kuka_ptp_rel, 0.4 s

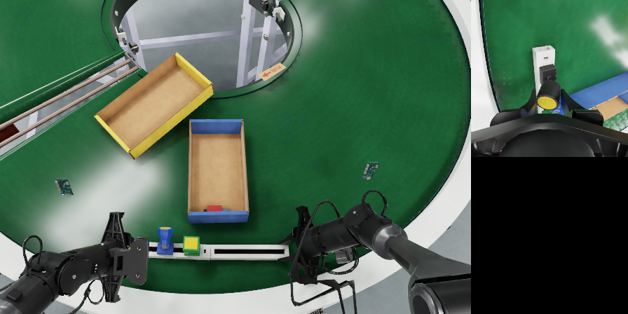R joints 4 93 -33 52 45 55, 214 -156 18, 0 55 -84, 100 0 0, 30. L joints -27 66 -27 -20 28 85, 207 163 70, 38 -35 -86, 91 -3 41, 31. Camera -2 2 850, 48 -6 -88, -2 -100 5

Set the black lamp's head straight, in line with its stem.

R: GRIP(0.0)
L: PTP_REL {A1 0.18, A2 -0.07, A3 0.11, A4 -0.59, A5 -0.19, A6 1.04}
L: GRIP(0.0)
